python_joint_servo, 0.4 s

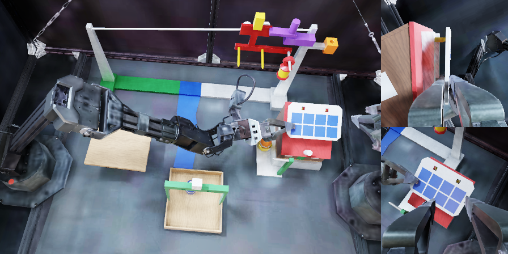R joints 21 -58 41 -46 92 70, 106 -319 291, 61 41 -68, 56 -83 0, 33. L joints 9 42 -2 -16 -42 -56, 136 -211 153, 32 -95 2, -36 -10 93, 3. Camera -230 25 838, 44 2 -90, 9 -100 2
right.servo_j([0.370, -1.015, 0.716, -0.800, 1.607, 1.215])
right.gripper.move(0.033)
left.servo_j([0.165, 0.724, -0.032, -0.277, -0.735, -0.980])
left.gripper.move(0.003)

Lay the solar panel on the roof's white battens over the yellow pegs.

right.gripper.move(0.035)
left.servo_j([0.167, 0.703, -0.024, -0.270, -0.704, -0.987])
left.gripper.move(0.000)
